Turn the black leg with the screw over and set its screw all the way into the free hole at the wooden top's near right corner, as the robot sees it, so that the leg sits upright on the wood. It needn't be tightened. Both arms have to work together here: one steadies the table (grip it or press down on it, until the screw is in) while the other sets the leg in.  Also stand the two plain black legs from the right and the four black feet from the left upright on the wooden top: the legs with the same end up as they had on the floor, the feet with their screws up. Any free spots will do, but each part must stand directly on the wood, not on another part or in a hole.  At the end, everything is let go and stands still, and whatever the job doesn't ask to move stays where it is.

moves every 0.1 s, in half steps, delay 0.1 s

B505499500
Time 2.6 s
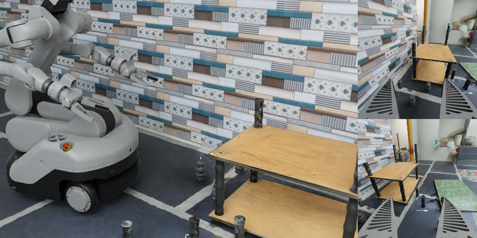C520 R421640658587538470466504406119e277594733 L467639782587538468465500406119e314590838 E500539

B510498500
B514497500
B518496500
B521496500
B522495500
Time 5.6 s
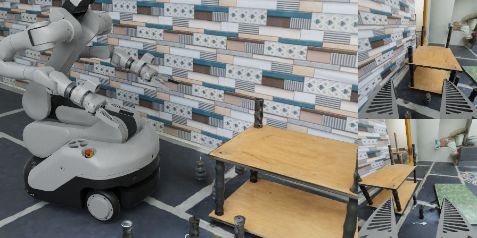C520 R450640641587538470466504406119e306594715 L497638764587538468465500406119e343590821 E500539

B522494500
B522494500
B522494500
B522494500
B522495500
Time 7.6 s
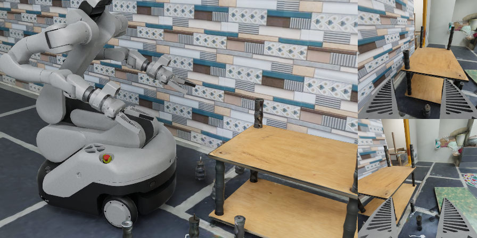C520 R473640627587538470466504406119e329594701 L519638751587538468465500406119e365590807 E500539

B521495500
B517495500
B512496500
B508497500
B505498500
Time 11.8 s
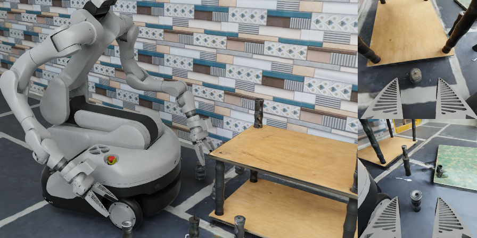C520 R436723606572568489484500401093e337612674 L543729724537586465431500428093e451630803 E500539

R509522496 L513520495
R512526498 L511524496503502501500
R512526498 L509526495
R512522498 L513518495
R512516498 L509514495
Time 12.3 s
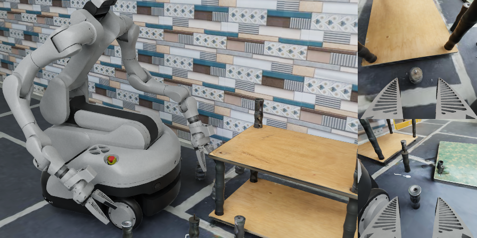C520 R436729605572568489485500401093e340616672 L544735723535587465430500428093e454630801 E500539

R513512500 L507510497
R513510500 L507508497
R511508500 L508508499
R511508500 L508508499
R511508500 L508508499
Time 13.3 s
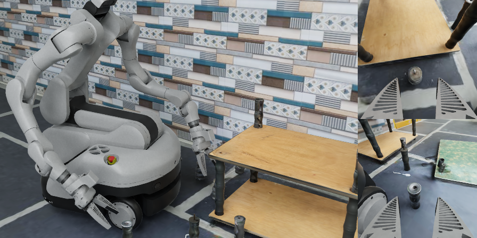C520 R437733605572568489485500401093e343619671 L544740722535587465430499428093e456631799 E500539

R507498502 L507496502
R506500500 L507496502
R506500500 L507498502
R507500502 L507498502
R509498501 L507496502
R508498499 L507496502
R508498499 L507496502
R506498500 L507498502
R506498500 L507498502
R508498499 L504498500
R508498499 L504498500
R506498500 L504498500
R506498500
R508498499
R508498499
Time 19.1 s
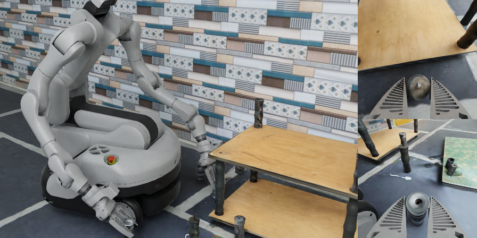C520 R458743605572568490486500401058e357629666 L555754716536587465430501429059e467631787 E500539

R513410484502498495490 L491412505496500500490
R535404478501494491490 L489400506495500498490
R548408475503494490490 L485396506495500498490
R564414472502494489490 L485394506494500496490
R574418470501492487490 L485394506492502495490
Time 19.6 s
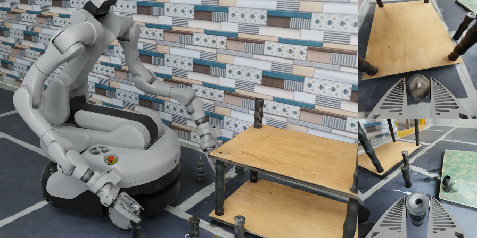C520 R467722600577563494490503401058e353627663 L555727717540584462430501428059e460630797 E500539

R584416473501494485490 L484394504492502495490
R588414478501494487490 L485394506492502495490
R588412490500496487490 L486394503491502493490
R588410495498496488490 L488394502490502491490
R585410504498498488490 L489394500488502492490
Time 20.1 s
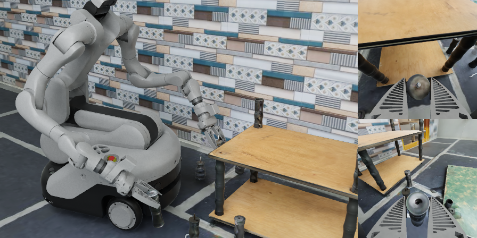C520 R488702597584555499496505400058e358629656 L555699719546577456430501429059e453628806 E500539

R583410510496498491490 L491394499488502492490
R584412518497498493490 L496394495486502490490
R584410518497498493490 L499392492485502489490
R584408518498500490490 L508394486485500489490
R583408516498500490490 L514396480485500489490
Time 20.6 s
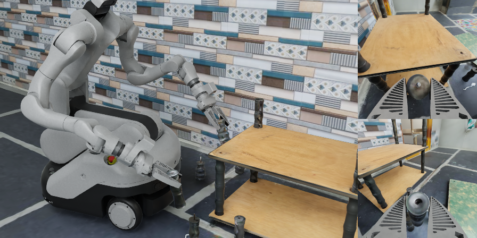C520 R508682601587549498497502400058e366632652 L557672719554566448430501429059e448626810 E500539

R582410514499498492490 L527398471482500487490
R584408513499498492490 L538398464482500485490e520502490
R585406511499498492490 L550402456484500485490e533504481
R586406513499498492490 L563404457485498484490
R585404511498500490490 L567408451486496486490
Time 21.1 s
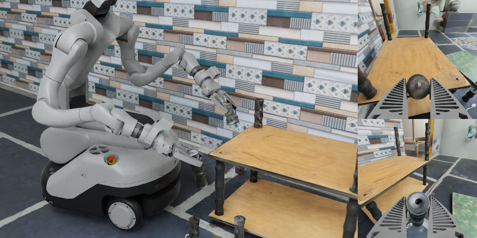C520 R527662604589545499498502400058e380636647 L567648711561552440430500428059e453627806 E500539

R583404511498500490490 L569412451487494488490
R581406512499498492490 L567416451489494489490
R581406512499498492490 L564416455492494490490
R573414507499500492490 L554420461492494490490
R564424506499500492490 L546424468493496492490e553486471
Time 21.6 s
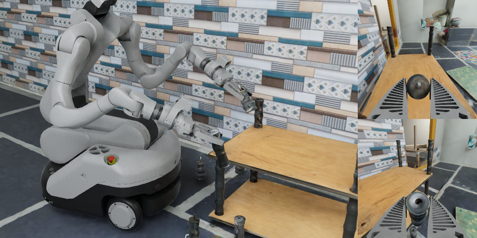C520 R546641607592539499499501400058e398637641 L582629700569541440434500425059e466628796 E500539

R551438504500498494490 L530436478493498494490e542484486
R543446505500498494490 L520444484496500495490
R525468504 L509470490
R509486501 L502488493
L496500495
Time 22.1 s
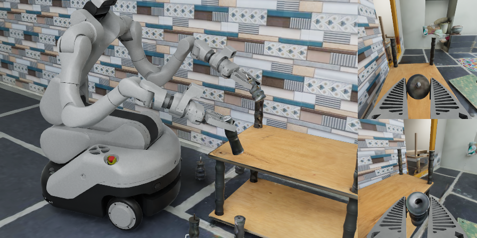C520 R554632608593536500500500400058e408635639 L588618697571536440435501424059e474626792 E500539

L496500495
L496500495
L496500495
L496500495
L496500495
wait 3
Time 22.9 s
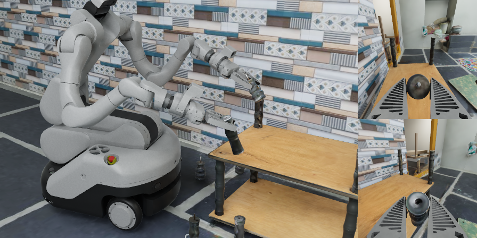C520 R554632608593536500500500400058e409635639 L587618697571537439435500424059e475626791 E500539

hold
B506499500
B511498500
B515498500
B519498500
B521498500
B522498500
B522498501
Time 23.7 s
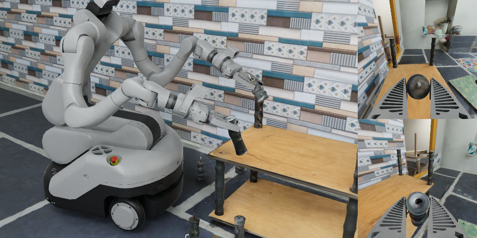C520 R558632606593536500500500400058e413635637 L591618695570537439435500424059e478626790 E500539

B522498501
B522498500
B521498500
B521498501
B521499501
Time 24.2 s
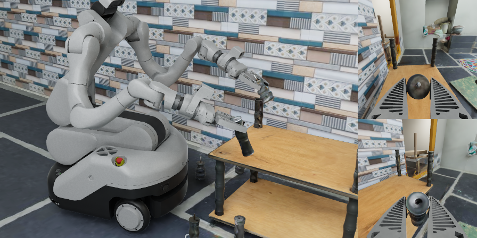C520 R564632604593536500500500400058e418635635 L597618693570537439435500424059e484626788 E500539

B522499500
B522499500
B522498500
B522498500
B522498501
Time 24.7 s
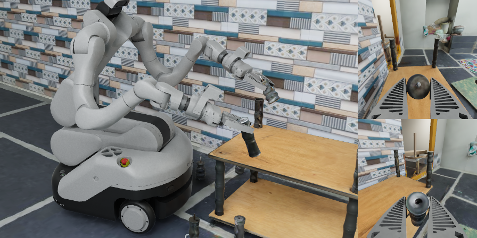C520 R570632602593536500500500400058e424635633 L603618691571537439435500424059e490626786 E500539

B522498501
B522498501
B522498500
B521498500
B517499500
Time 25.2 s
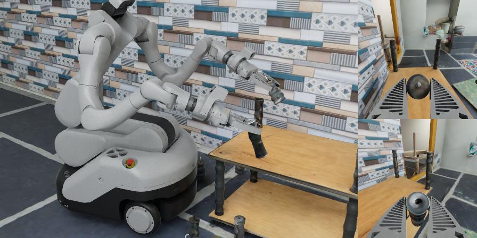C520 R576632600593536500500500400058e430635631 L609618689571537439435500424059e495626783 E500539

B512499500
B507499500
hold
hold
hold
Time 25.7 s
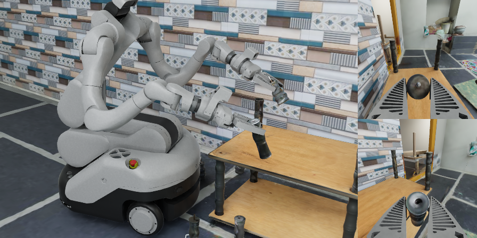C520 R578632599593536500500500400058e434635629 L611618688571537439435500424059e498626784 E500539

hold
R506490511499498503490 L497490514499504503490
R511480524498494507490 L491480527496508506490
R522496541497488510490 L483500547497510510490
R527518550495486510490 L475526554499514513490
R527530550496486512490 L475546558499516515490e478464583
R527530550496484512490 L468546551506514517490e487458575
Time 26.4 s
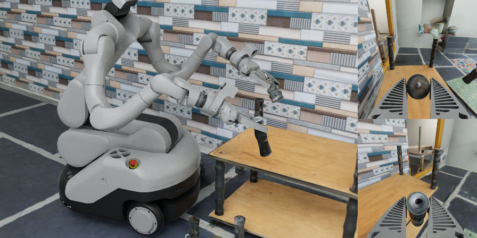C520 R583634608590544507509499400058e440632625 L606619697560540431427491432059e497621793 E500539

R530532551496482512490 L460548547515510518490
R530532551496484512490 L455546538515510518490
R532528550496484512490 L476554515516506515490
R532526552496482512490e544468469 L497570499520500514490
R533522549496482512490e546466468 L511570494524498512490e549438518
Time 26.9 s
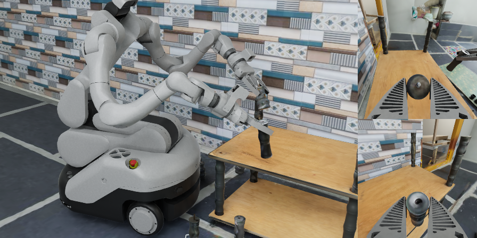C520 R590643624582554520525499403058e449627621 L598634701548557433424488436058e500611803 E500539

R536518546495484510490 L528562496523496511490e563432504
R537516553495482510490 L547552500525492510490
R534516551496482508490 L551540498522492507490
R537508548496482508490 L554534497522492507490
R538510552495480508490 L553542493521490511490e575436455
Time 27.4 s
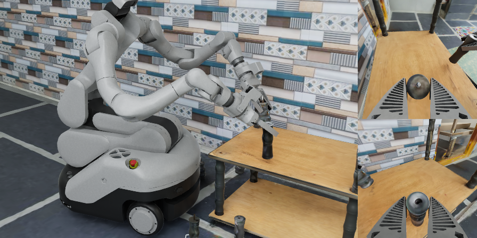C520 R597650637571563531540500408058e460620617 L603652698542575449427494432058e515598799 E500539

R533500537496484506490 L547520500515492505490
R528498528497488503490 L549506501511492502490
R524504530497488503490 L537526497513494506490
R520506531497488503490 L530524493511494507490
R514500516498492501490 L523504498505496502490
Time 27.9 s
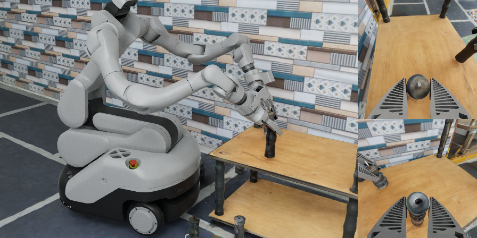C520 R603652646564567538550501414058e470613617 L611661697539584462432499427058e527589790 E500539

R511504511 L516506496503498501490
R509512512498494501490 L512516498503498503490e516470492
R507516514498494501490e511488496 L514518497503498503490e518464491
R508508510498496501490 L526500505502494499490
R508506504 L518500502
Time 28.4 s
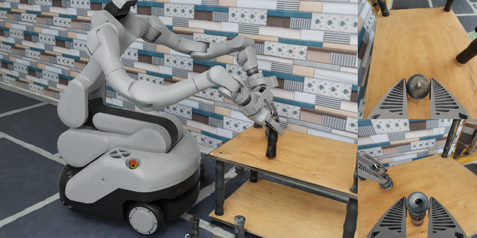C520 R605654649562568540554501416058e472611617 L613664697538586465433499426058e531584786 E500539

R506506504 L508508499e509476497
R502510506500496500490 L506508500502500499490e511470500
R501512504 L517494506
R501510502 L514498503
R501510502 L507508502501498502490
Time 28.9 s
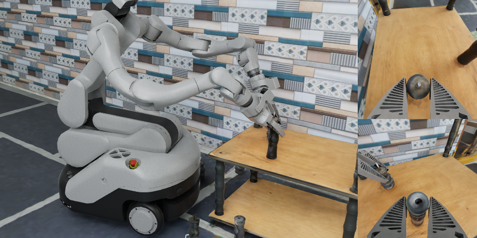C520 R605656650561568541555501416058e473610618 L614666696537586466433500426058e533580786 E500539

R499510503 L508506504e506480498
R499508503 L505500502e505480502
R499508503 L508492504
R499508503 L507494502
R499508503 L504498500
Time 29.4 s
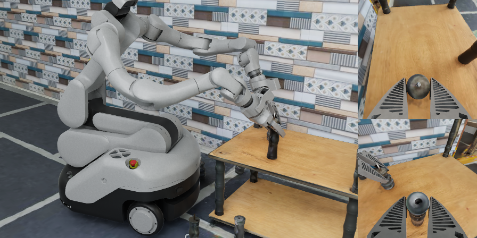C520 R606656650561568541555501416058e473610618 L614667696537587467433500426058e533578785 E500539

R498508501 L504500500
R498506501 L503500501
R498504501 L503498501
R498506501 L503498501
R498506501 L503500501
R498506501 L504500500
R496504501 L504500500
R496504501 L505500502
R498506501 L503498501
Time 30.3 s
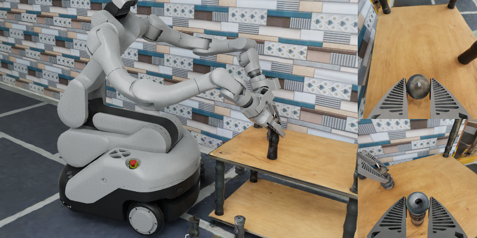C520 R606656650561568541555501416058e473610618 L614667696537587467433500426058e533578785 E500539

R498506501 L504498500
R498506501 L505498502
R498504501 L505498502
R498504501 L503500503
R498504501
R498504501
R498504501
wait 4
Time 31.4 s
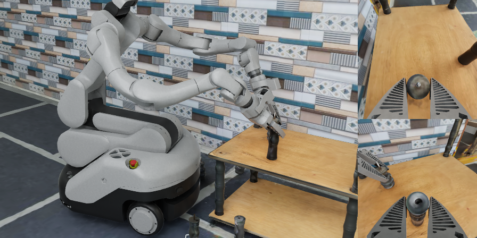C520 R606657650561568541555501416058e473610618 L614667696537587467433500426058e533578785 E500539

hold
R498500501498500501525 L502498499500500500524
R498498501498500501525 L500498500500500500524
R499498498500500500524 L501498502500500500523
R500498496500500500505 Le502478506
R495496493501500497500 L491496510495500493500e486484537
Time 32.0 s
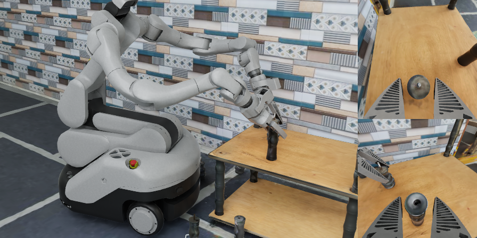C520 R605657650561568541555501417081e472611617 L614668697536587467433500426080e532578788 E500539

R490494491 L489478517490498485500
R482492487503502497500 L484492521487496477500
R479492484504502494500 L483506517484494474500
R471498479505504496500 L492512512483494470500
R468500476505504496500 L496516508482494468500
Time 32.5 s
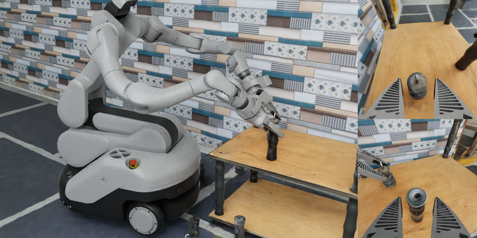C520 R601655647563565542555500416081e466614614 L613663698555571457435504424080e523580801 E500539

R462508472503506497500 L498518501482494468500
R458514469502508499500 L497518497482494470500
R457522471501510504500 L496520500483492470500
R458530469500512506500 L496520500482492468500
R459534470500512506500 L490522502480494469500
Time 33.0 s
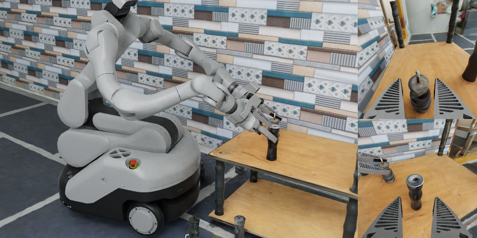C520 R592658640566564538549501413081e456619612 L615663697576543451442511419080e513590807 E500539

R460534472499512509500 L489520504480494469500e460580489
R462536472499514509500 L480518516478494470500e455582487
R465532470498514507500 L466524523479494472500
R464532473500512506505 L452522537480496475505
R467526474500512506505 L445514548481496477505
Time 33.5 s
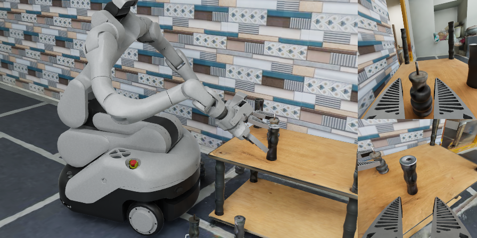C520 R584666633567568530539502408083e449622612 L610664700585511449448512416082e504606804 E500539

R473522480500510506500 L452512543485496482500
R477518485502508506500 L451514542489496487500
R478514482501508504500 L447508547489498489500
R475516479501510504500 L441508554489498489500
R481514488501506502500 L459508539493498494500e467522502
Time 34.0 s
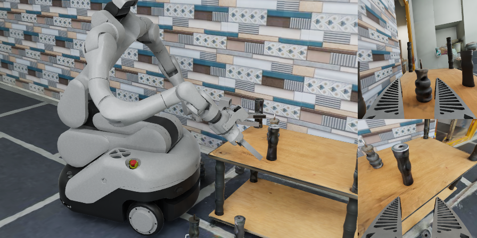C520 R578670627566571525532503405085e445625613 L598664712586492450451509414084e495614803 E500539

R481514490501506502500e480500492 L460508536496498495500e466516506
R480514482501508502500e479500491 L448508543495498493500
R479516474501510502500 L440510552493498494500
R486510484501506502500 L461506538
R483514489501506502500 L463506537497498497500
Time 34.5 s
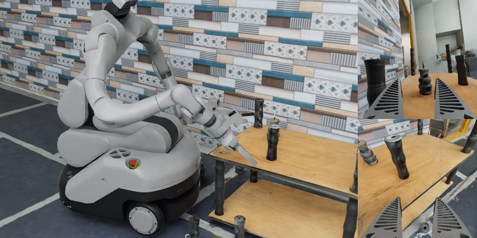C520 R574674624566572522527504404085e440626613 L587665721586486451452508413084e488617805 E500539

R482516485501508502500 L454502547
R477522485503510503500 L443506553497498497500
R482516492503506503500e483500494 L461506538e467506510
R482518492503506501500e480498492 L461506538499496498505e464506511
R485520482501508502500 L445508542499498498505
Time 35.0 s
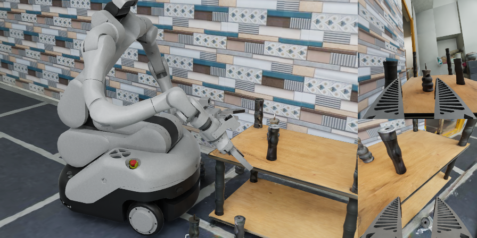C520 R570678621567572519521506402085e436628614 L577663731586481452453508412086e482617808 E500539

R481524484501510502500 L438510551
R486516490501508502500 L461508538500496500500
R485520495501508502505 L460508536e461498515
R485522493503508501505e481502501 L450506544502496499500
R480528492503510503500e478502499 L433516549505496502500
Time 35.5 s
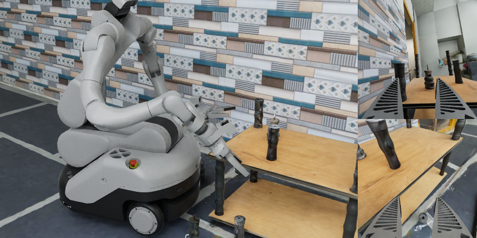C520 R566683619567573515514507401089e432629616 L565663741586479453454509411088e474617811 E500539

R487520488501508502500 L456514536
R490522495501506502500 L455512534503496503500
R490524495500508500500 L450506542504494500500
R486528492501510502500 L436512547505494502500e429490516
R489518493501508502500 L452512533503496503500e438494510
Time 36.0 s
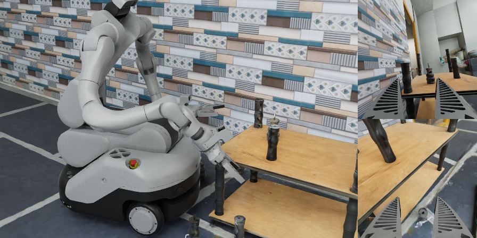C520 R563690617567574510507507401089e428631618 L554664751588480456458513410088e463614815 E500539

R492518495500508500500 L445522531507494506500
R487526494498510501500e483504506 L444516538510492505500
R488530496500510500500e482504509 L436520545511490507500
R489522498 L452518533508492505500e440486505
R489522498499506503500 L452522533509490507500e433484504
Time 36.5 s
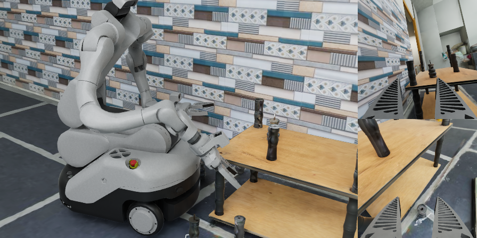C520 R560695617567574506501507400089e424633621 L541666759590486459462519409088e449610818 E500539

R490526495499510503500 L443526536512488510500
R487532500499510503500 L434530540515488511500
R489524500499508503500 L454522532512490508500
R490524502498508501500 L456530531511490511500e442476498
R490530502498508501500 L451536535514488516500e433470497
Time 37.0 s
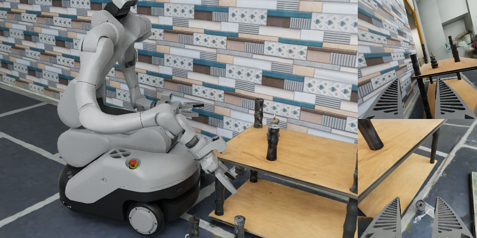C520 R558701616566575500494505400089e422635626 L530671767594495466468526409088e435604820 E500539

R487536505499510503500 L437546538516486520500
R488538502499510503500 L446554537515488524500
R488540507498510501500 L453562535514490527500
R489534504498510501500 L464556528513492523500e472468504
R491536503498510501500 L472562523510496526500e486472509
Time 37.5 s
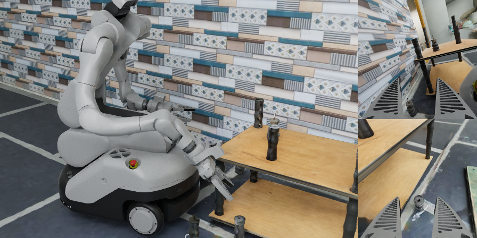C520 R555710617565575493485503401089e420637632 L518683774595517474470531410088e426595821 E500539

R493538503498508501500 L482570526506496532500
R493534503498506501500 L485560518503498526500
R496530500498506501500 L489562511502504527500
R497534499498508501500 L496572512500506530500
R498528501501506502500 L496560508501506525500
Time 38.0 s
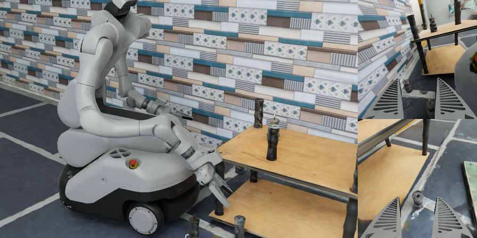C520 R554718617564575488480501402089e419638637 L516699778588540474463525411088e429590825 E500539

R499526503501504502500 L502560506500508523500
R502526499498504501500 L505570507500510528500
R506518498 L508562505500508523500
R507514497 L513560501499510522500
R509514497499504498500 L518570502498512524500
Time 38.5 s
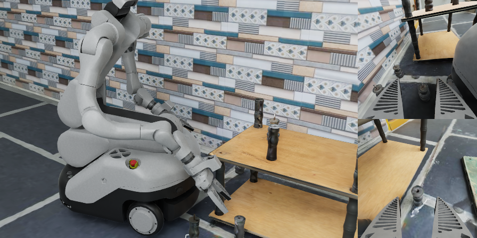C520 R553725617563576486477501403089e420639640 L516714779575557467452515414088e440588829 E500539

R510514498 L518570504500512523500
R509514497 L522568501499512520500e535518497
R509512495 L519568499499510520500e530526493
R510508498 L526560505499506515500
R510502498 L518536504501504508500
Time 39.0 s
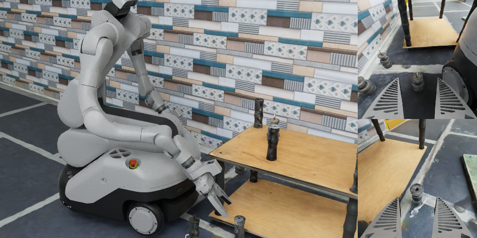C520 R554729617563576485476501403089e421639641 L520731778560569459441504419088e449592829 E500539

R510502498 L515530501500502504500
R510502498 L510534498498502507500
R508502499 L515532501
R509500497 L513526501500502504500
R507500497 L509522501
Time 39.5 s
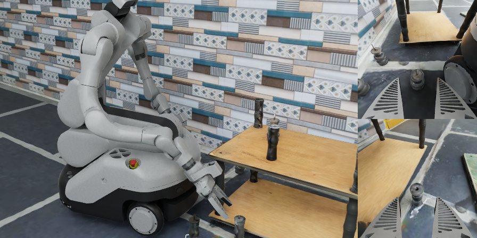C520 R554731617563576485476501403089e422639641 L522737777556571457438501421088e453596827 E500539

R508498499 L509518501
R508500499 L504516500
R508498499 L502514499
R508498499 L502514499
R508498499 L501514497
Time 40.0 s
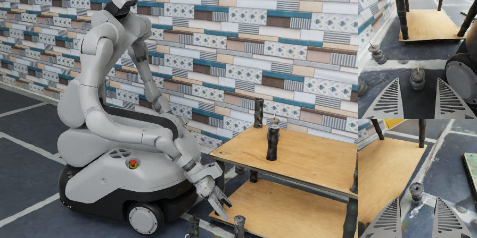C520 R554732617563576485476501403089e422639641 L523740778555571457438500421088e454599826 E500539

R508498499 L503512497501500502500
R508496499 L503510497
R508496499 L500508500
R508496499 L498506501
R508494499 L498504501
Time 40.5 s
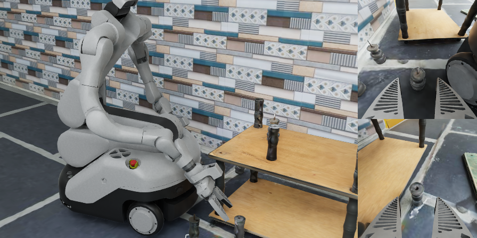C520 R555733617563576485476501403089e423639641 L524742777555571457438500421088e454601825 E500539

R508494499 L497504499
R506494498
R506494498 L498504501
R506494498 L498504501
R506496498
R506496498 L498504501
R506496498 L498504501
R506496498
R504496499
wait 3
R514512497498502501500 L508512493
R526526495 L518526485
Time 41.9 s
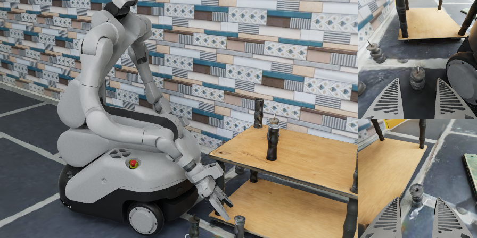C520 R556732617563576484476500403089e424639641 L524743777555572457438500421088e455602824 E500539

R541536491 L531536475
R547538489 L539536473
R545532490 L538532475
R528514494 L527516486
R522512496 L521514488
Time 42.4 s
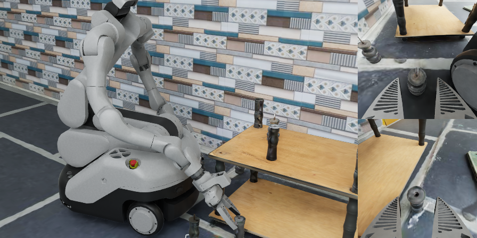C520 R564741615563576484475500403089e436638643 L530751772555572457438500421088e458610819 E500539

R520518497 L515516490
R522516496 L517516487
R520512497 L515512490
R516510498 L512510491
R515508499 L511508494
